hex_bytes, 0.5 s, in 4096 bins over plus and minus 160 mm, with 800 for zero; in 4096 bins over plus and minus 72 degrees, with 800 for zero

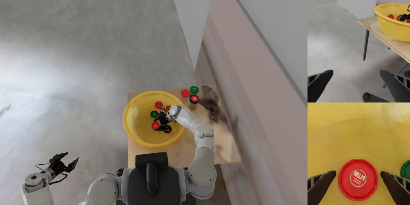R -11 1283 622, -64 77 -6, -9 0 100, 82. L -547 1116 330, 35 58 74, 91 -2 -41, 82. Camera 1301, -2 84 55, 100 3 0

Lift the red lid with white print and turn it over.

80180D7FD8008008001BF800800800800800800000
